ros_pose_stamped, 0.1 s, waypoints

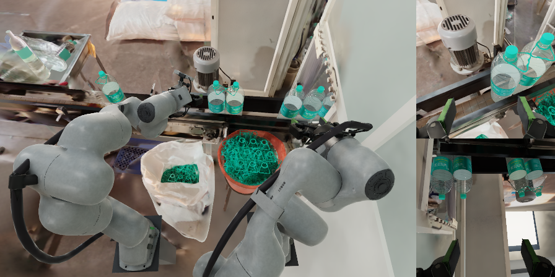R 247 -356 537, 83 4 -56, -2 100 3, 87. L 543 31 362, 73 -42 -54, -51 -86 -1, 88. Camera -183 -24 1182, 50 -1 -86, -3 -100 -1
right_pose: {position: {x: 0.2468, y: -0.3555, z: 0.5366}, orientation: {x: -0.002, y: 0.882, z: 0.019, w: 0.471}}
right_gripper: {position: 0.0874}
left_pose: {position: {x: 0.5430, y: 0.0307, z: 0.3616}, orientation: {x: 0.846, y: -0.234, z: 0.463, w: 0.121}}
left_gripper: {position: 0.0876}

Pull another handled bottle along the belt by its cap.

left_pose: {position: {x: 0.5590, y: -0.0132, z: 0.3757}, orientation: {x: 0.845, y: -0.215, z: 0.474, w: 0.125}}
